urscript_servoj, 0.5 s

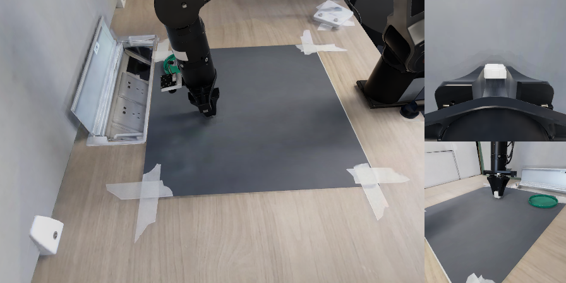R joints 3 121 -85 0 69 0, 367 20 24, -18 -1 -98, -5 100 0, 24. Camera 377 412 430, -2 -60 -80, -100 7 -2
servoj([0.0545, 2.1136, -1.4862, 0.0007, 1.2109, 0.0045])
rq_move(193)

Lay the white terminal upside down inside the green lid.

servoj([-0.0247, 1.8386, -1.1398, -0.0024, 0.7599, 0.0113])
rq_move(224)
